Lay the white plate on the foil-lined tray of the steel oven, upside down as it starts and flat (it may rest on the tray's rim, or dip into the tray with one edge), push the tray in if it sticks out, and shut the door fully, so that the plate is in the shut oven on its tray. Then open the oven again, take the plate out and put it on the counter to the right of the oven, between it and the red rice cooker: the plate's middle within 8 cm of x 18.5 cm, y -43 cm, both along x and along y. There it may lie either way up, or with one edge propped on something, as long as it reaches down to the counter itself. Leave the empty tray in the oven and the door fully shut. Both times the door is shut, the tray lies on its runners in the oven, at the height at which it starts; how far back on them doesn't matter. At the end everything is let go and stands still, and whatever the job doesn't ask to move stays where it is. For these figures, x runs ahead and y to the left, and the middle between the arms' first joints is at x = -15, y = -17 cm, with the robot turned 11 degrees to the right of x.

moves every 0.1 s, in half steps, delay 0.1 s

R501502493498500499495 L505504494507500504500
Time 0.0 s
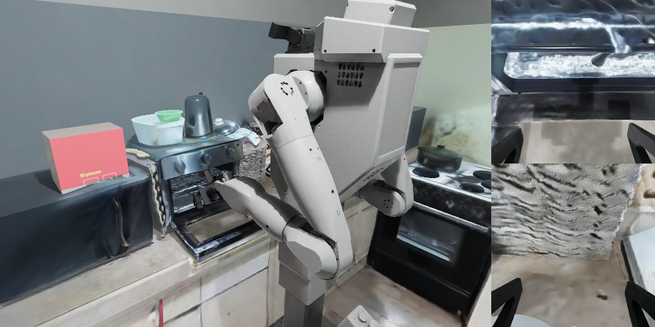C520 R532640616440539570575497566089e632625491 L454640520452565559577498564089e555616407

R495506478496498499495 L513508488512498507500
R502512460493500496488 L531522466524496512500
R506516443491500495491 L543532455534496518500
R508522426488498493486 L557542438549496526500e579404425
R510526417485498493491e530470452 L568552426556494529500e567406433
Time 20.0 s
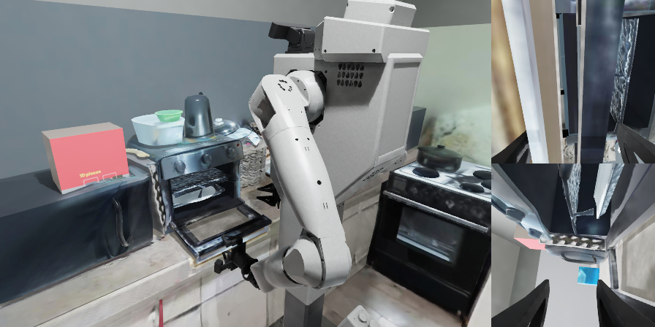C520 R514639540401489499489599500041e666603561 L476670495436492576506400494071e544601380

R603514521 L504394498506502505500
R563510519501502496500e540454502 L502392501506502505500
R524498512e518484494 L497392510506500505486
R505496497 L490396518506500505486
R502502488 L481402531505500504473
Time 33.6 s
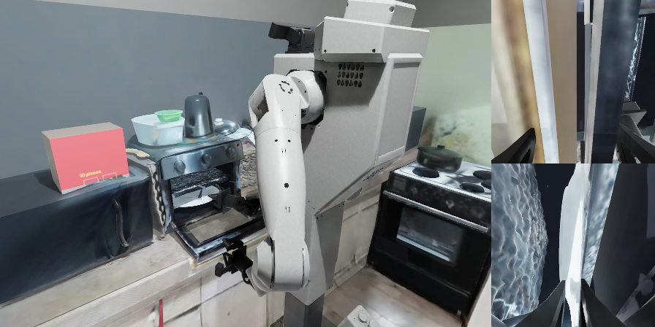C520 R456650550413503549501600495013e613633539 L476677495436492577506400494068e524603378

R555470481515480531490
R566466475516476534490
R569462477511472533490e573482525
R569460477510468529490e570476538
R574460474505462525490
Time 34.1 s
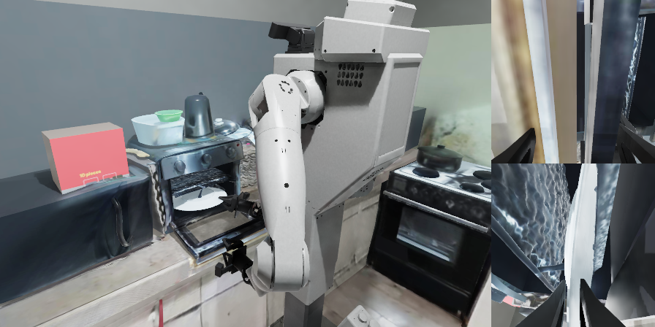C520 R472649540405483524482598498012e628628545 L476677495436492577506400494068e524603378

R576456475503460521490
R579458475501462517490
R580458473501464517490
R583462470501472517490
R580464471501478514490
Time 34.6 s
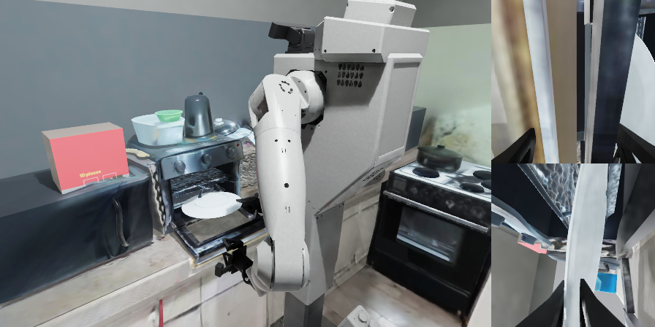C520 R490648534402478496479597492012e642621555 L476677495436492577506400494068e524603378

R560462475501486514490
R542462481500492516490
R518462491498498514490
R503456497498498514490
R494452508500500516490
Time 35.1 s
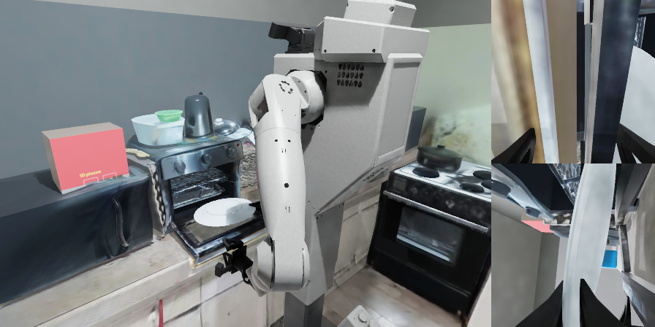C520 R500650528403479488480597489012e649616559 L476677495436492577506400494068e524603378

R494454508500502516490
R495456509501502514490
R496456507501502514490
R496466505501500511490
R497484503502500507490
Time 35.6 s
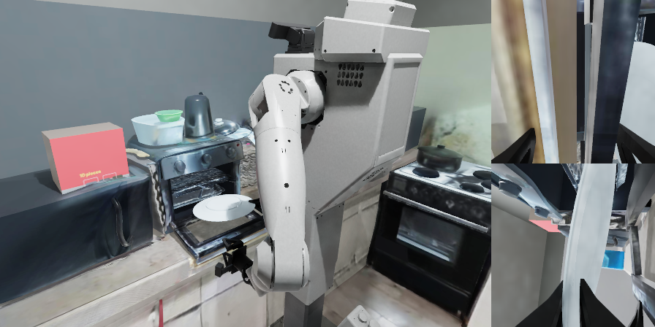C520 R500645528404473488475596489012e649616559 L476677495436492577506400494068e524603378

R499494502
hold
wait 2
R516498503
R530500505500496503490
R565500510505492504490
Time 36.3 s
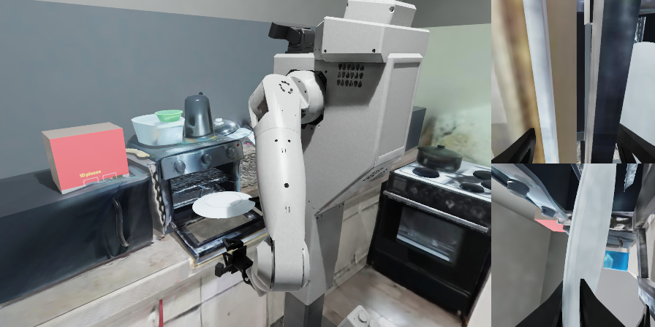C520 R502642529406469487471595489012e652613561 L476677495436492577506400494068e524603378

R591504514506490502490
R609510529504496501490
R611512536
R607510543501504496490e573436509
R604508551501508496490e570434504
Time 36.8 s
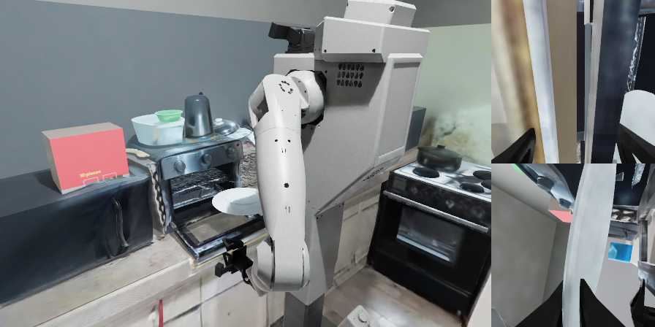C520 R525643537406469483470595492012e664602566 L476677495436492577506400494068e524603378

R602510552500516497490
R604520544498520496490
R602532544500532494490
R601538548501540496490
R596550544501546496490
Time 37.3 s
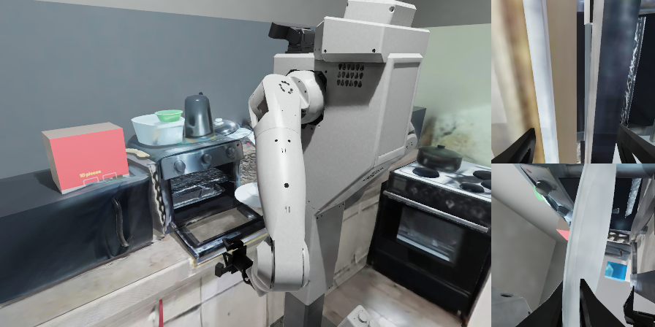C520 R548645551406467507467594500012e676591563 L476677495436492577506400494068e524603378

R591556538501546496490e533498433
R565568526500548497490e517530405
R547580516498552499490e501556378
R528596500497552497490e481572361
R512600489498546496490e465578355
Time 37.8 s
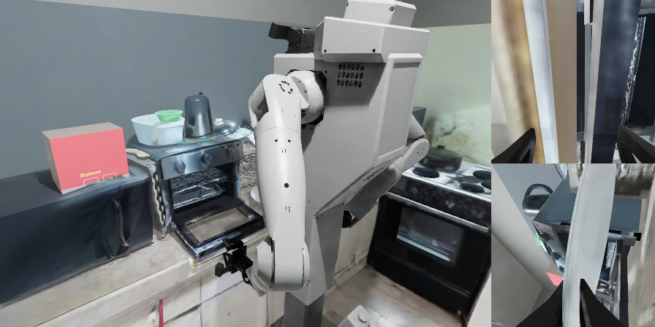C520 R561659559415467540470595514012e679595547 L476677495436492577506400494068e524603378

R504584493498536496490e461566373
R500574497498530496490e461554388
R499560492497520495490e470538412
R499546483495510493490e479524435
R500526484497502495517
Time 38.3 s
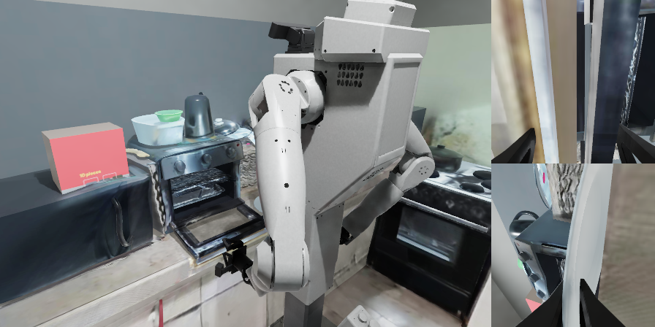C520 R560672559424470557476595518012e673606527 L476677495436492577506400494068e524603378

R502512491498500499517
R504508501500500497514
R505516504497500495500
R506516502497500495500
R506516500497500495500
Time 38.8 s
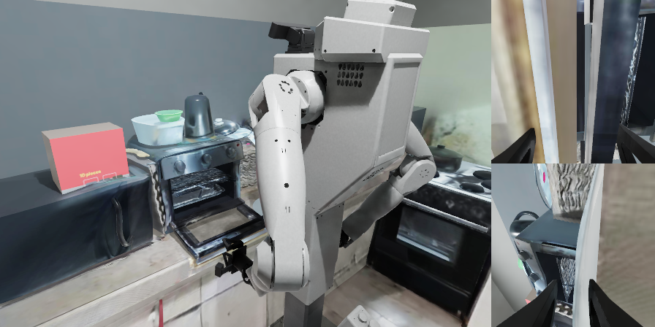C520 R559672558424469558475595518027e672607523 L476677495436492577506400494068e524603378

R506514500
R504510498
R501506498
hold
hold
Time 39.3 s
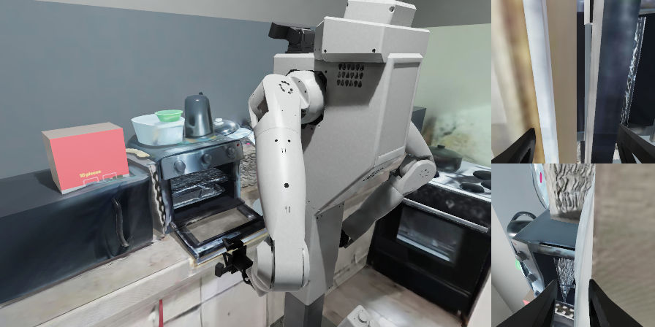C520 R559673558424470558475595518027e672607522 L476677495436492577506400494068e523602377

R510506495 L500486500
R517508489 L501474498
R531514479500500500506 L503446497503500503500
R543520468498500499506e509490455 L504426493505500504500
R545526465498500496507e508488447 L501404496506500505500
R545524462 L497394500506500505500
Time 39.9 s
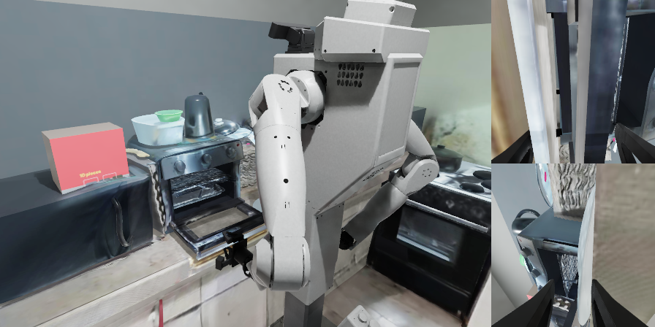C520 R568675555424469557476595520034e674605519 L476661494436490576506401492068e522596372

R524516465 L494390508508502506494
R510508485 L491390514508502506494
R501504496 L481396526505502507477
R500502500 L474400533503500505481
L464408546505500504470
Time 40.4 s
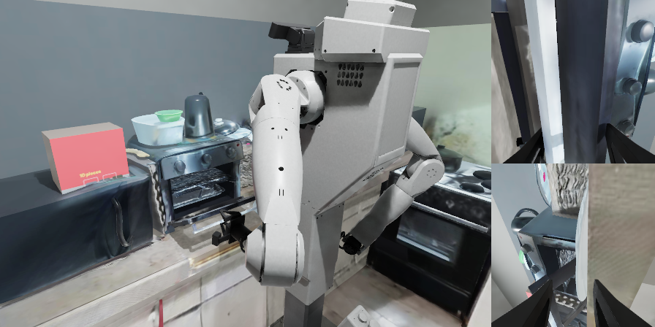C520 R571677551424470557476595518035e674604515 L472639499436485575510401489040e516590367

Re496502486 L458414553503502503481e444504505
Re497502485 L453424559503502503485e442514513
R498504499 L450428562502502504494
R501504496 L452444557502500501494
R500504497 L457456550502500501495
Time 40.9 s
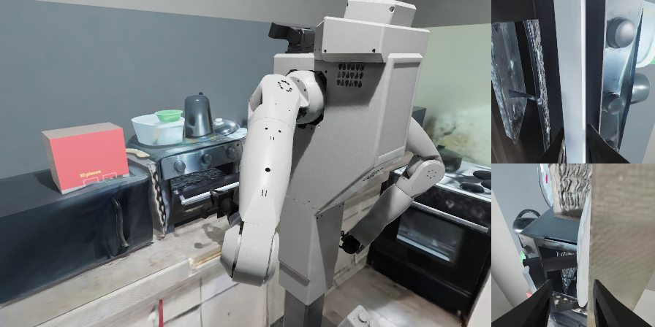C520 R570676552424469557476595519035e674604514 L461622512437484576510401488017e505592370

L465466541503500503495
L468474538e495528525
L474480531e502524520
L478484526500500500506
L487490515500500500514
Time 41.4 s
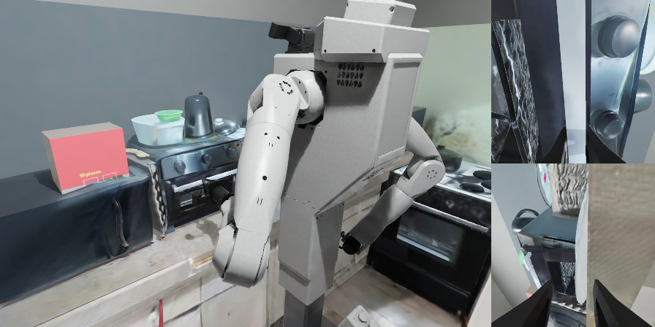C520 R570677551424469557476595519035e674605514 L454617521437483576511401487015e501598374

L492494509
L495496503500500503512
Le512504502
L512502486e525494489
L525508471
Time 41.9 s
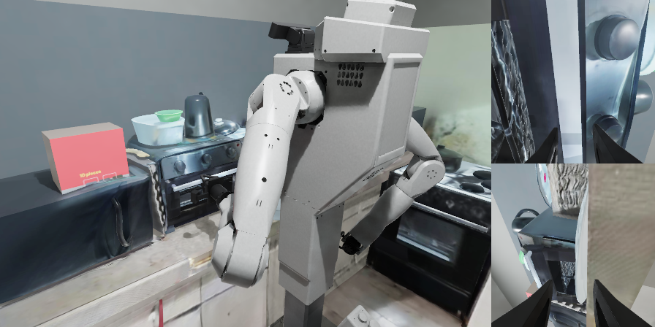C520 R570677551424469557476595519035e674605513 L453615521437482575513402487030e502597374

L543518452
L553520443
L543514452
L530512468
L513504485
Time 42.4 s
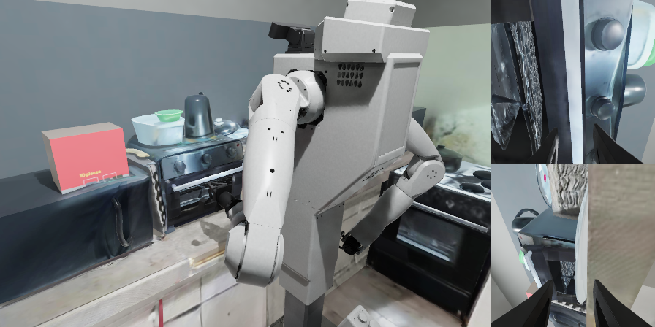C520 R570677551424469557476595519035e674605513 L463619510437484576511401488030e509591368

L504498495
hold
hold
hold
hold
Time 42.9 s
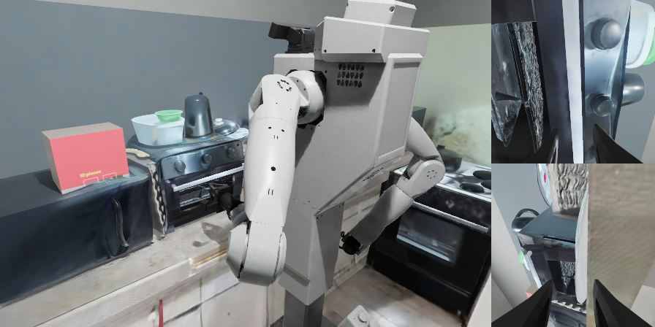C520 R570677551424469557476595519035e674605513 L463619510437483576512401488030e509590367

hold
hold
hold
hold
hold
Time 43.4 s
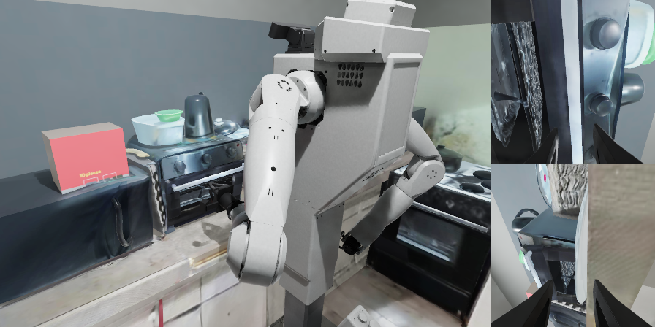C520 R570677551424469557476595519035e674605513 L463619510437483576512401488030e509590367

hold
hold
hold
hold
hold
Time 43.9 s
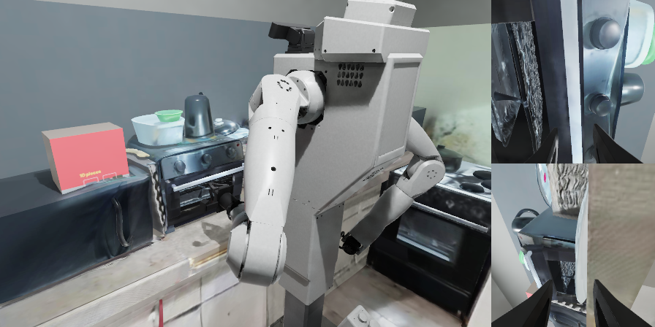C520 R570677551424469557476595519035e674605513 L463619510437483576512401488030e509590367

done
